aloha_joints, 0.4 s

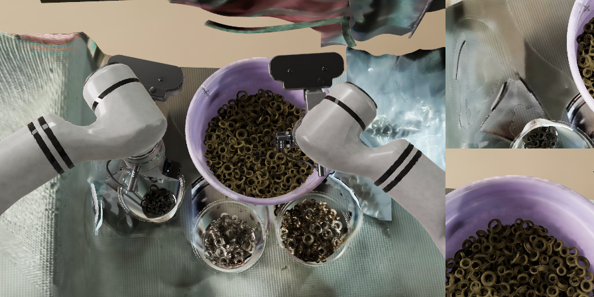R joints 53 109 -114 -69 -144 -84 222, 414 -124 123, 24 1 -97, 5 -100 1, 32. L joints -67 -95 129 72 112 87 -224, 355 107 168, 3 0 -100, -26 -97 -1, 15. Camera 113 12 1063, 30 -1 -95, -4 -100 0
[-1.165, -1.661, 2.245, 1.248, 1.956, 1.520, -3.908, 0.24, 0.922, 1.898, -1.983, -1.210, -2.512, -1.460, 3.883, 0.50]

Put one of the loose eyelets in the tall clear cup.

[-1.113, -1.661, 2.261, 1.241, 1.951, 1.501, -3.870, 0.12, 0.930, 1.904, -1.984, -1.187, -2.511, -1.445, 3.875, 0.51]
